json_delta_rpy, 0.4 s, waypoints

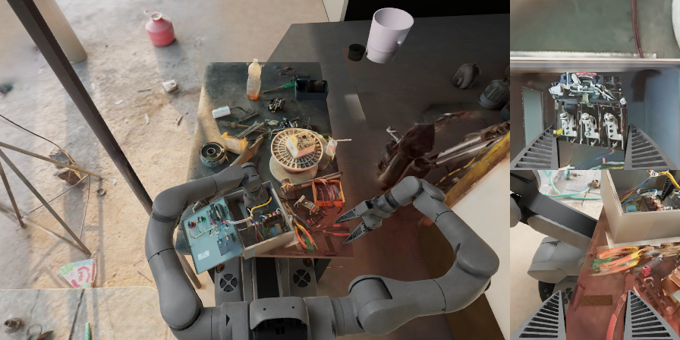R 359 -319 134, -10 58 -81, 99 17 0, 79. L 539 11 41, 11 -10 -99, 29 -95 13, 86. Camera -112 46 1323, 56 -2 -83, -6 -100 -2

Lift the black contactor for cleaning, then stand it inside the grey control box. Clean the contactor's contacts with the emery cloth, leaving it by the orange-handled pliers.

{"right": {"position": {"x": -1.4, "y": -0.5, "z": -0.7}, "rotation": {"roll": 0.0, "pitch": 0.1, "yaw": 0.1}, "grip": 0.67}, "left": {"position": {"x": -2.0, "y": 3.6, "z": -10.8}, "rotation": {"roll": 1.2, "pitch": 0.1, "yaw": 0.0}, "grip": 0.39}}
